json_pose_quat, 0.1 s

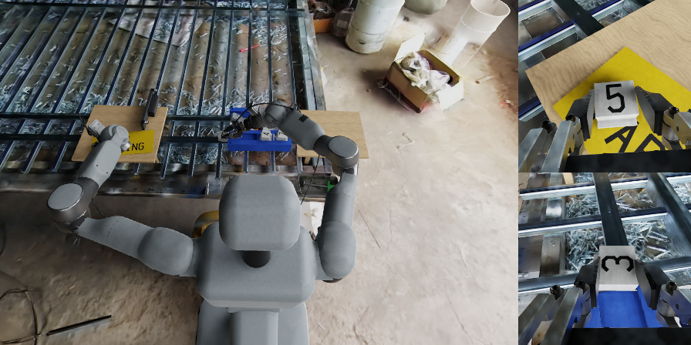R 639 159 150, 11 76 -64, 99 -14 -1, 38. L 580 728 130, 38 60 -70, 85 -53 0, 43. Camera -197 8 1206, 51 -1 -86, 2 -100 3
{"right": {"position": [0.639, 0.159, 0.150], "rotation": [0.279, -0.686, -0.592, -0.319], "gripper": 0.038}, "left": {"position": [0.580, 0.728, 0.130], "rotation": [0.186, -0.806, -0.448, -0.339], "gripper": 0.043}}

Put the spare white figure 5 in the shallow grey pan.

{"right": {"position": [0.640, 0.157, 0.150], "rotation": [0.282, -0.680, -0.598, -0.317], "gripper": 0.000}, "left": {"position": [0.580, 0.727, 0.128], "rotation": [0.186, -0.807, -0.447, -0.338], "gripper": 0.000}}
